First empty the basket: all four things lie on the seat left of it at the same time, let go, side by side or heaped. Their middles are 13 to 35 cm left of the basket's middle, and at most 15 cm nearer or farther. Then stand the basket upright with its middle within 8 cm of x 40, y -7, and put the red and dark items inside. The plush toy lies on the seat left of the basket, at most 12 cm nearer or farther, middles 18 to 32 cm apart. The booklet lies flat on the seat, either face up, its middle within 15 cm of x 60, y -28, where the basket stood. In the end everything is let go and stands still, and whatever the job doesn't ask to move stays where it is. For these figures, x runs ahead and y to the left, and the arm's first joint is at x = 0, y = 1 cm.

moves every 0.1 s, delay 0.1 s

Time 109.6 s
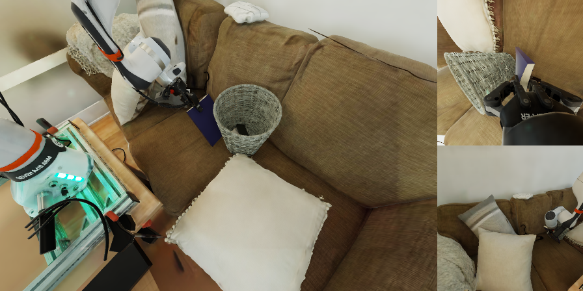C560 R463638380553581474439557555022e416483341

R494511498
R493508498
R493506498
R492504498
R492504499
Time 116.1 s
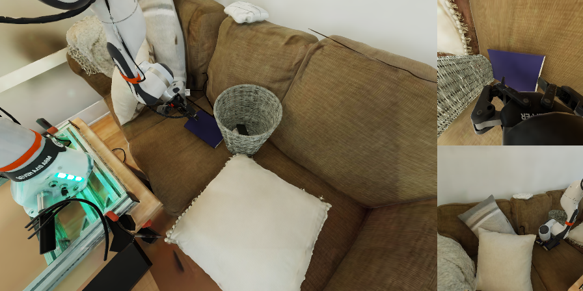C560 R450667390550584479435553556088e418506354

R498522501504500504500
R497523500505500505500
R497522500504501505500
R497520500504501504500
R497517500503501503500
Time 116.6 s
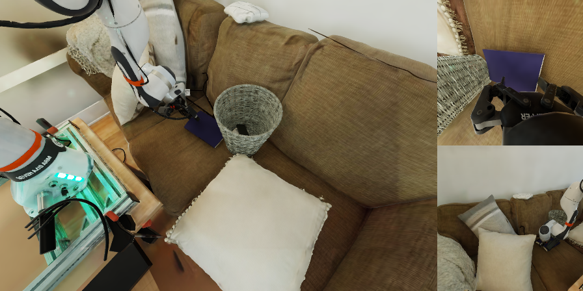C560 R450670390548585481434550557088e419508353

R497515500503500503500
R497513500502500503500
R497513499502500503500
R497513499502500503500
R497513499502500503500
R497513499502500503500
R497513499502500503500
R497511499502501503500
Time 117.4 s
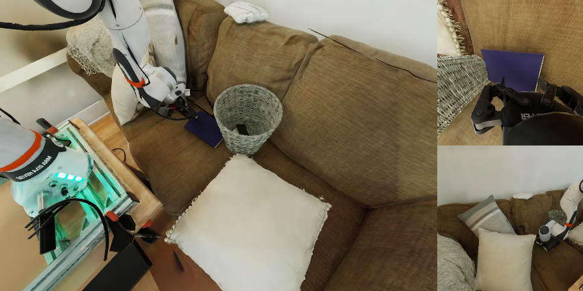C560 R450671390548586481434549557088e419510353

R498508500
R499504501
R499501502
R499500502
R498500501
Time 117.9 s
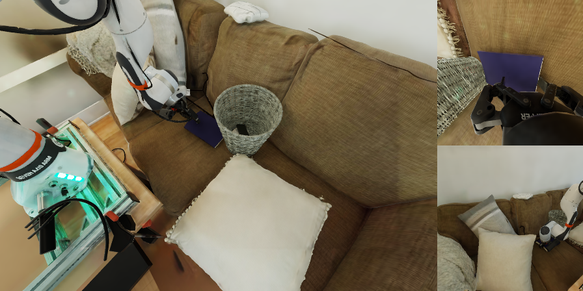C560 R450674390546587482434547558088e420512353

hold
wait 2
R495500504501500501500
R490501508502500502500
R487498511504500503500
R484495513504500504500
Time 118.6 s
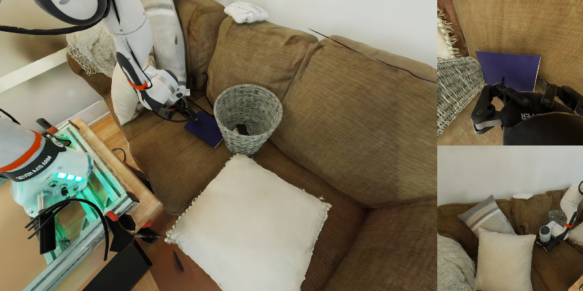C560 R448674391544588483433545559088e421511353

R487476511506500506500
R491456507507500508500
R497444501506506507500
R501437494505513505500
R500437489503519504500
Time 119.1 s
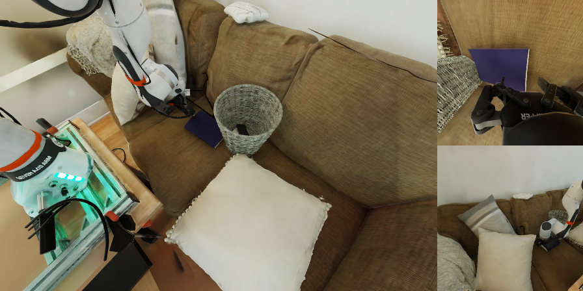C560 R446667397537592491432534565088e421506350

R497440488503522504500
R496441487502524504500
R497441486502525503500
R498441485502526503500
R499441483502526502500
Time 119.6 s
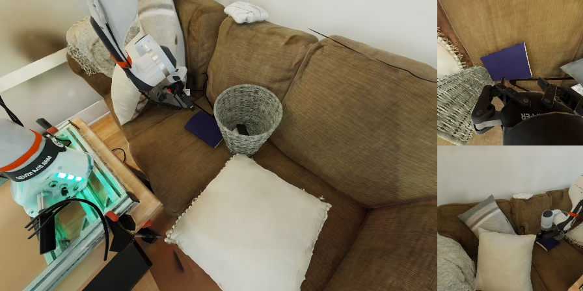C560 R448649397529595488453525584088e421491342

R499441482501527502500
R498441481501527502500
R498442480500527502500
R499443480500527502500
R500446479500527502500
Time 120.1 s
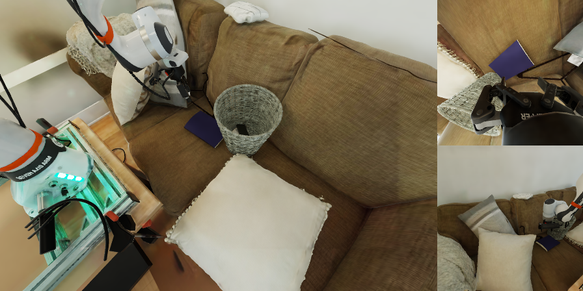C560 R451630396520597486483517597088e418478333

R501449478500527502500
R503454477500527503500
R505457476500527503500
R509460475501527503500
R513462474501527504500
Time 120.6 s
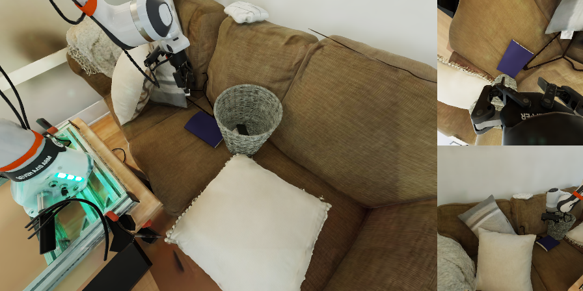C560 R457615393512598486516512598088e414469325

R518466471500525504500
R522470470500523504500
R523473473499520503500
R526479475500518503493
R529484476500517504493
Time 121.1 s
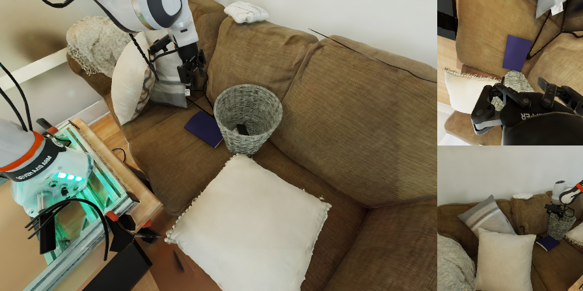C560 R469605385506599489544508589087e412465318

R531488475500517504500
R522492480499512504500
R523496482499511505500
R524499483499512505500
R530500482500513506500
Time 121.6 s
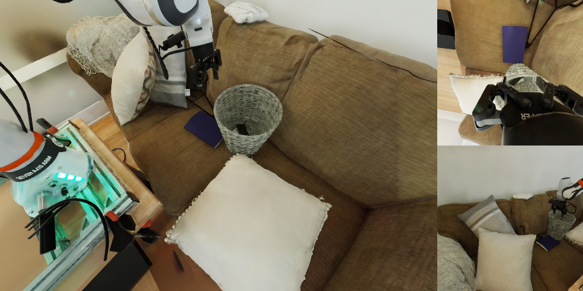C560 R482601376504599490560506580081e414465315

R524501485500511505500
R525502485501511506495
R526502485501512506495
R531501484501513506500
R524500488501510506500
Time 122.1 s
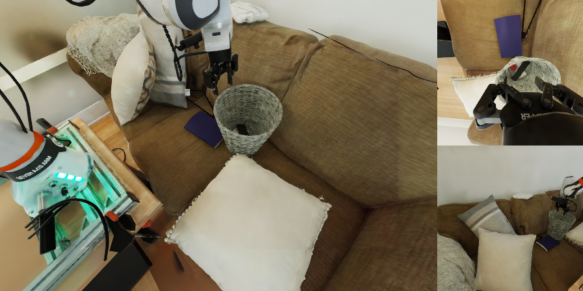C560 R495601369501600492572505569076e419469313

R525504488501512506500
R526508488502513506500
R529511487502515507500
R528521488503516507500
R525530490503516506500
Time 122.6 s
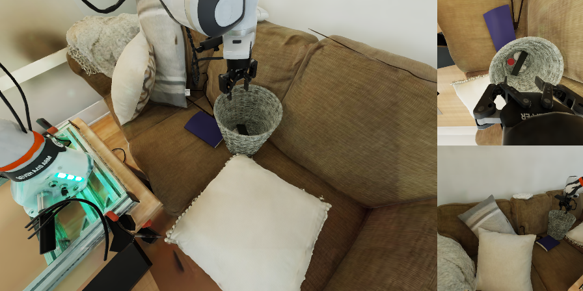C560 R509603362498600496583504556076e425475311

R521535493503514506500
R513542499502512506500
R508545504502510505500
R505548507502509504500
R502537509502507503500
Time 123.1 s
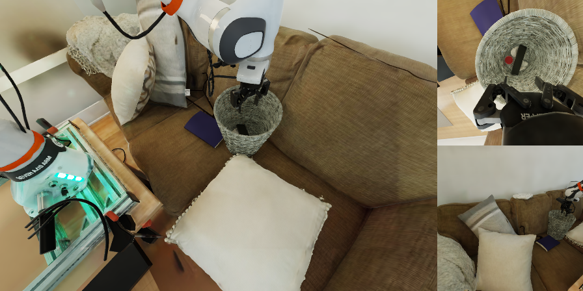C560 R516617357494600499590506543076e432486310

R500538510502506503500
R499539510501506502500
R499541510501507502500
R498536510501506502500
R498533510501505502500
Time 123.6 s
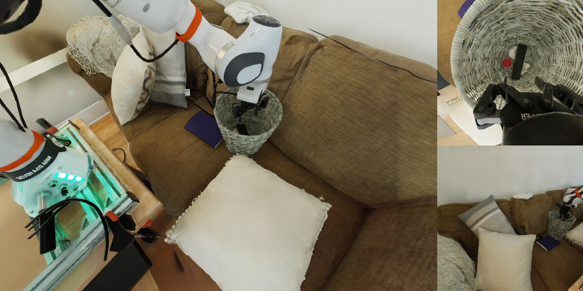C560 R517632357493600501593506536076e437496311

R499528509501505502500
R499524508500504502500
R499520508500504502500
R499517508500503502500
R498514509500503502500
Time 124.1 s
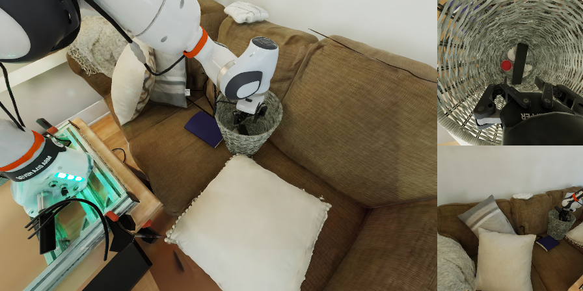C560 R517643357492600502595507532076e440503313

R498512508500503502500
R498511508
R498510508
R498510508
R497508508
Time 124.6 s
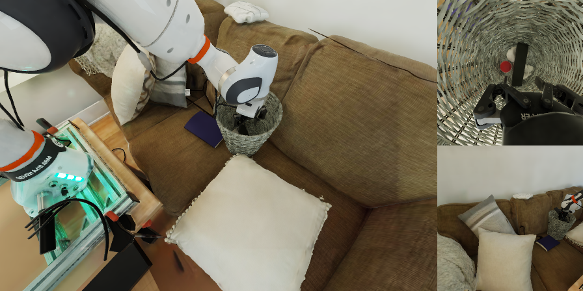C560 R517647357492600503595507530076e441507313

R497505508
R497502507
R497501507
R497500507
R496500507
R496500507
R496500507
R496500507
R496500507
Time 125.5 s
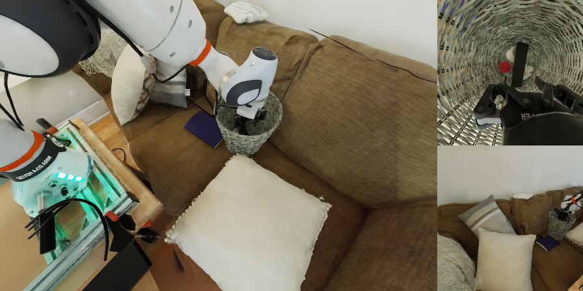C560 R517648357492600503595507529076e441508314

R496500506
R497500504
R498500501
R498500498
R499500497
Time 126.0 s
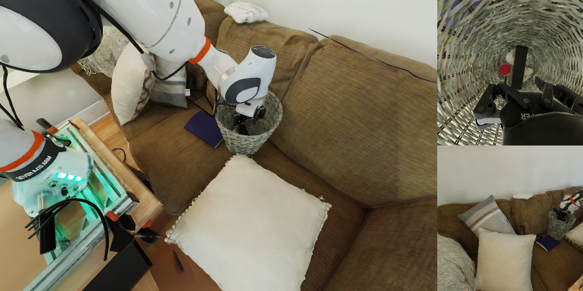C560 R517649360492600503596507529076e440509316

R498500497
R498500498
R498500499
R498500499
R498500499
R498499499
R497499499
R497499498
R497499498
R497499498
R497499498
R498514499500502501494
R500529500501504500494
R501530501501504500500
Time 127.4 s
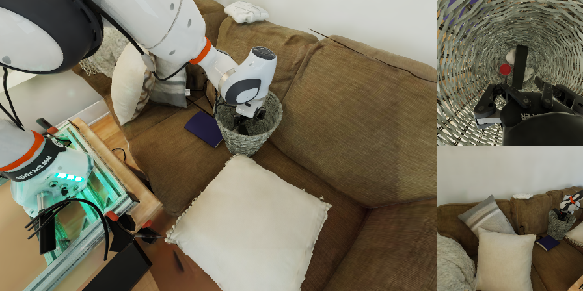C560 R516650359491600503596508528072e441510316

R503539503501505499500
R506543504501505498500
R507544505501504497500
R508543505501502497500
R508536504501501497500
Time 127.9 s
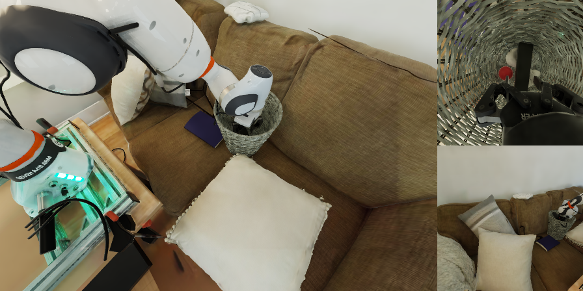C560 R515663359490599504597509524070e442520317

R509530504501501497500
R509522503501501497500
R509517503501501497500
R508510503501501498460
R505508502501500498460
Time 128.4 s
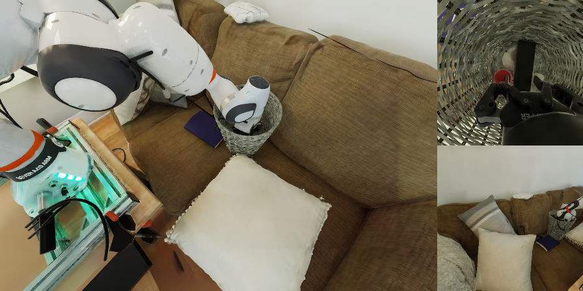C560 R516672359491600504597508523069e442529319

R502508501501500499460
R502506501501500499460
R503504501501500499460
R503504501501500499460
R503504501501500499460
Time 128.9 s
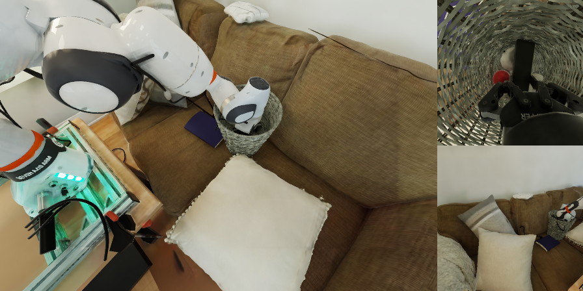C560 R516673359491600504597508522051e441530319

R503504501
R503504501
R503504501
R503504501
R503488501
R503473501
R502456500
R502439500
R497423499
R491415497
R485412494
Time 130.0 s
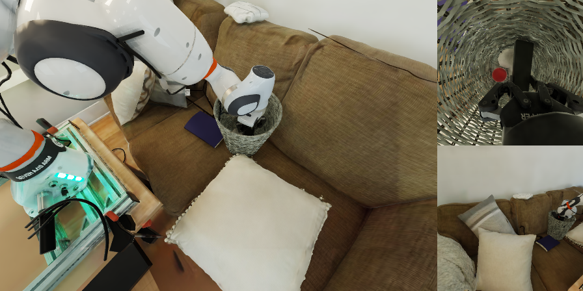C560 R521660361494600505597505522050e441521319

R481411491
R478413488
R477414487
R474416489
R472417492
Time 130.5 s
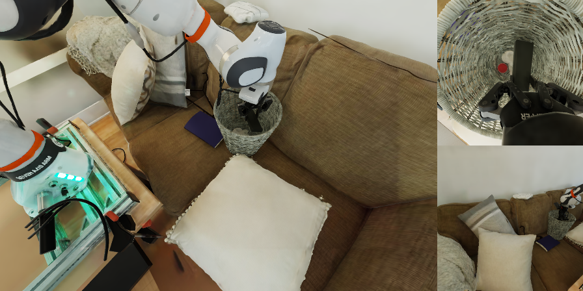C560 R521632361494600505598505521050e437498317

R467418496500498502490
R463420498
R459422501
R457423502
R464444498
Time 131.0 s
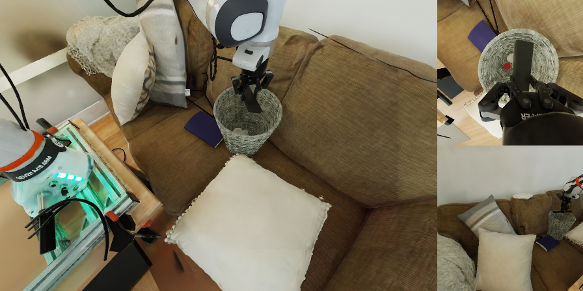C560 R516604363494600505598505522050e427480315

R471466494
R478485491
R482496491
R486498492
R488496493
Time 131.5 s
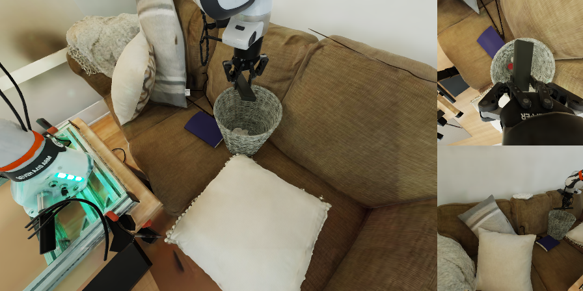C560 R511594364493600505597506523050e421472314

R490495494
R491494494
R491494494
R491494494
R491494494
R491494494
R491494494
R493495495
R496496497
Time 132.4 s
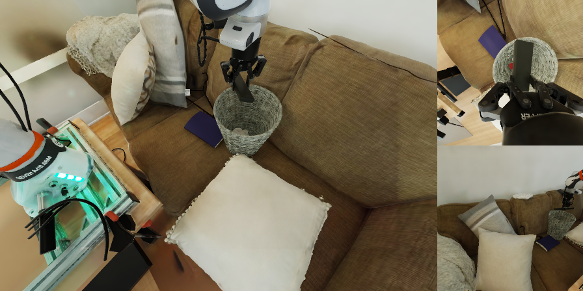C560 R509594363492600504597507523050e420471314

R498498498
hold
hold
hold
hold
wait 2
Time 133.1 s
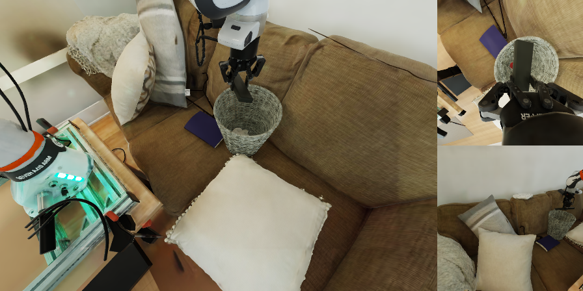C560 R508593362492600504597507522050e419470314

hold
hold
hold
hold
hold
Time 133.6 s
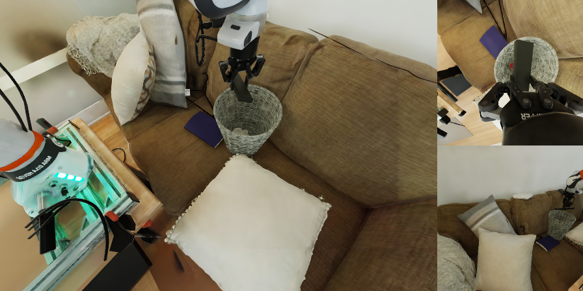C560 R508593362492600504597507522050e419469313

R487501507501503498490
R474502513503505497490
R464502517503508496490
R456500519503509496490
R453499519503510495490
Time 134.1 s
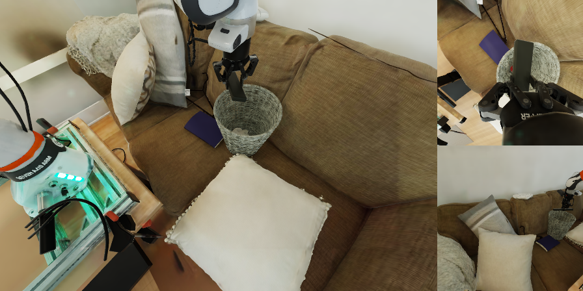C560 R502594366496600508598503519050e416467313

R451498520503510494490
R462497513502508496490
R462498513502509496490
R463498514503510495490
R459499518503511494490
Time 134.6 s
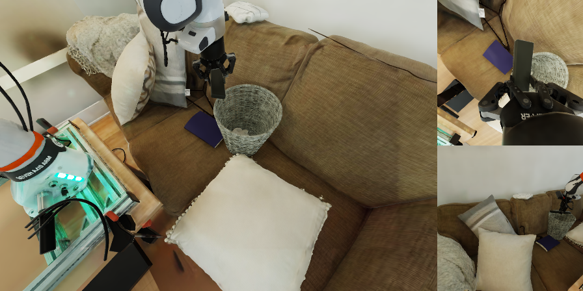C560 R488595373502599513600497509050e407460315

R466499514502508496490
R466504515503509495490
R468509514504511494490
R466516516505513493490
R474513511503510495490
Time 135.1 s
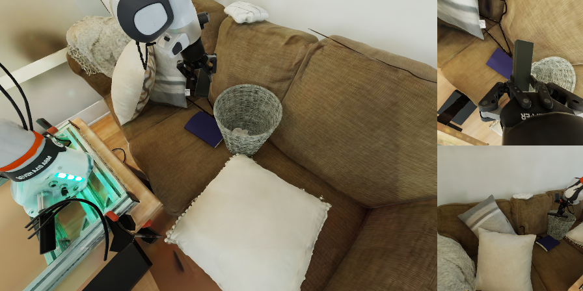C560 R474598380511598517599490498050e401457317

R481521508501507496490
R489528506500504497490
R493538506500503497490
R497534506
R502541506
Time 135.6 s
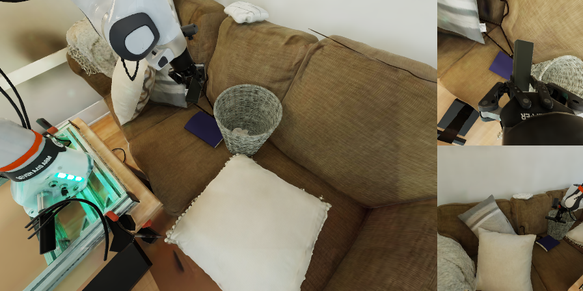C560 R465606382516597519599486490050e401459322

R508544505500502499490
R511550504
R513542505
R514545507
R515547508500501498490
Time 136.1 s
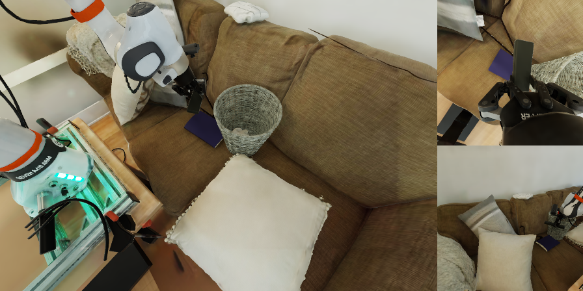C560 R464620381516597519598486488050e408466329

R515552508
R514544507
R514547506499501498490
R515549506
R516554506500501498490
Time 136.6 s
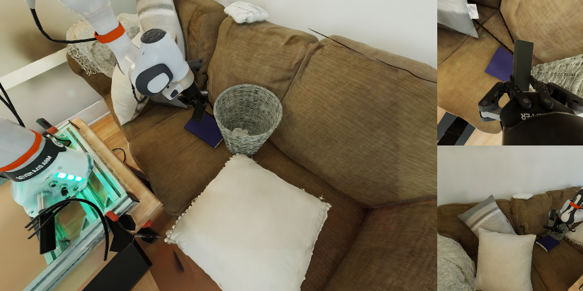C560 R465634381517597519598486487050e416477334

R514545506
R515548505500501498490
R515550504
R516555503499501497490
R515546503
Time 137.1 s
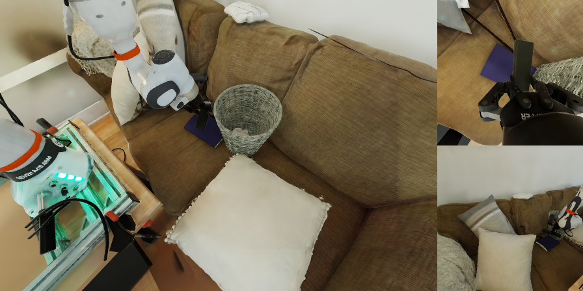C560 R467648381517597520598486485050e422489339

R515549503499499497490
R514552503499499497490
R514542504499498497490
R513540503499498497490
R513537502499497497490
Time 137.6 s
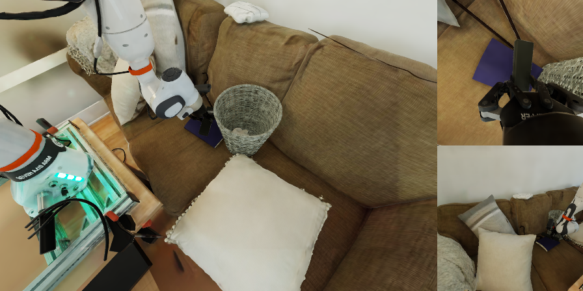C560 R468661381518596520597486482050e427502342

R513533502499497497490
R512530501499497497490
R511524501499498498514
R510519501499498498512
R502494504499497498512
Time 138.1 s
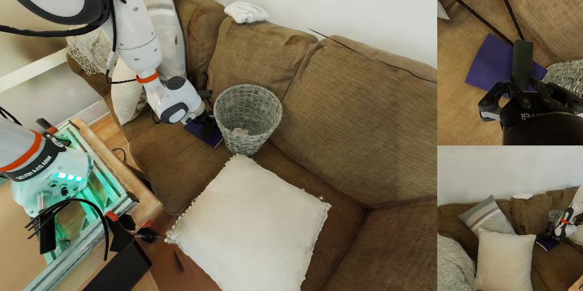C560 R470669381519596520597485482054e428509343

R495471506498497498505
R487449508498497499500
R479431509498497499500
R478421505497490501500
R480417499496483503500
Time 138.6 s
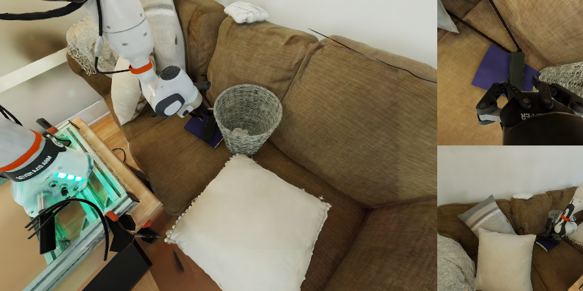C560 R469656385521595522597482483062e425499342

R486417492496476504500
R491417488496473505500
R497421483497471505500
R501425480497470504500
R508435476497470504500
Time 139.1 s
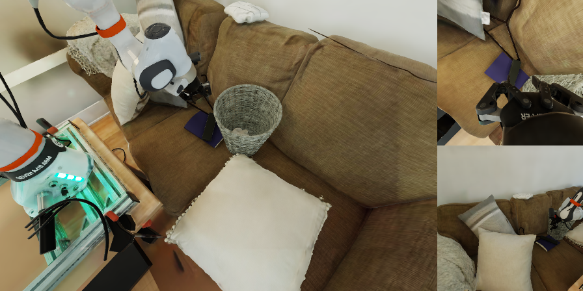C560 R466626387512596526598485509062e418475327

R513444474497469503500
R520458472497470503500
R526469472497471503500
R523481480498478503500
R528489482499479503500
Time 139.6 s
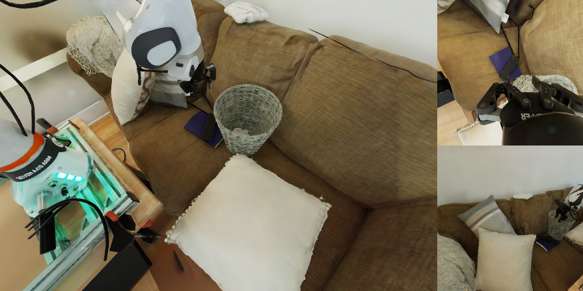C560 R473607377500596526590488542062e414463305

R532494481499479504500
R534497481499480504500
R540501480500480505505
R542505479501479505505
R542508480501480505500
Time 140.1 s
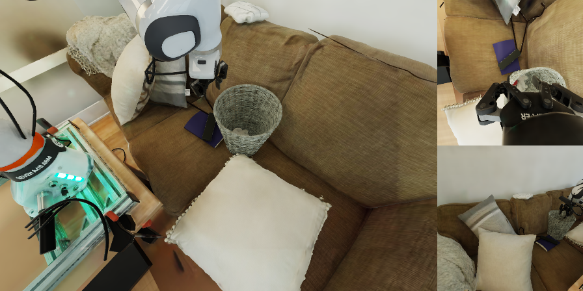C560 R483602367493597523578491562065e416464298

R543512480501478505500
R541514481501477505500
R534514486501480505500
R527521489500485504500
R520526493500488503500
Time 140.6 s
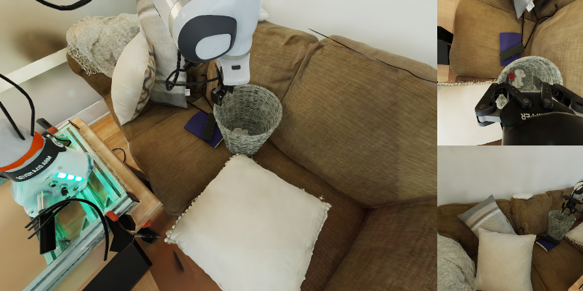C560 R495603359484596521561493579067e423471293

R516529494499490503500
R513528495499492503500
R512525496499493503500
R511523496498494502500
R510521497498494502500
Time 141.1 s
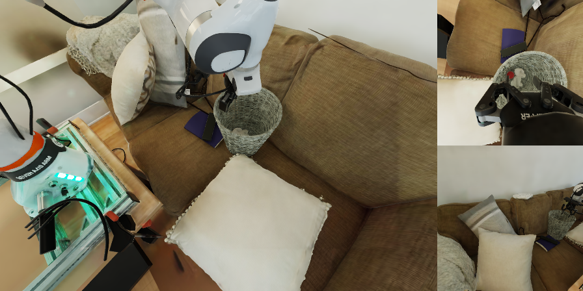C560 R499609358481596522554492583067e428478291

R510520496497494502500
R510519496497495502500
R509518496497495502500
R508516497497496502500
R507514497497496502500
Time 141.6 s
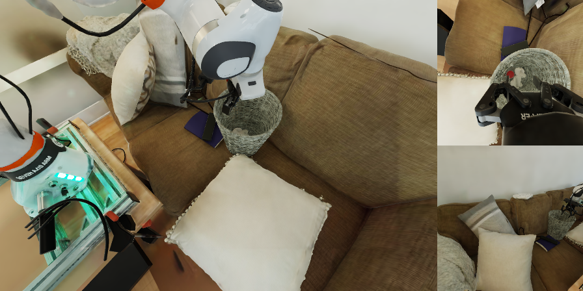C560 R500612357480596521552492585067e430481291

R506513497497497502500
R505512497497497502500
R505511497497497501500
R505511497497497501500
R505511497497497501500
R505511497497497501500
R505511497497497501500
R505511497497497501500
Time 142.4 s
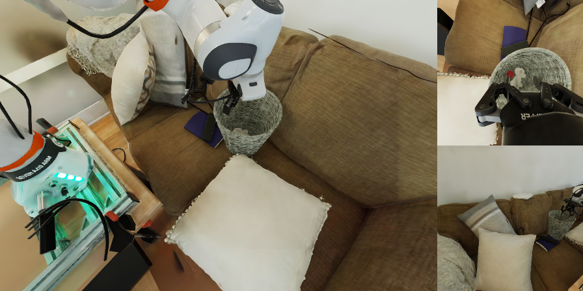C560 R501613357480596521551492586067e431482292

R504510498498498502500
R504507499
R503504499
R502501499
hold
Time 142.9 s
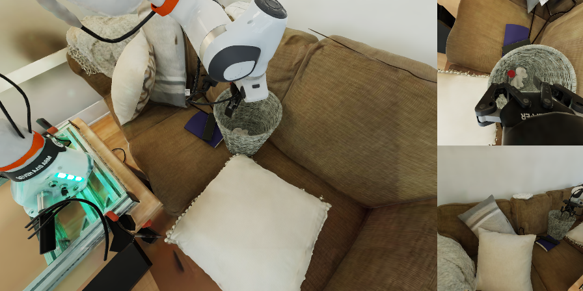C560 R502615357478596519550494587067e433484293

hold
hold
hold
R500509499499492501500
R500519498499484502500
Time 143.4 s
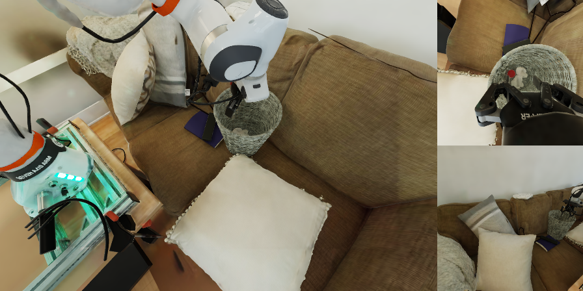C560 R502615356477596518549495587067e433485293

R501527499499478502500
R502532500500476503500
R503534501500475503500
R504534500500475503500
R505533500500475503500
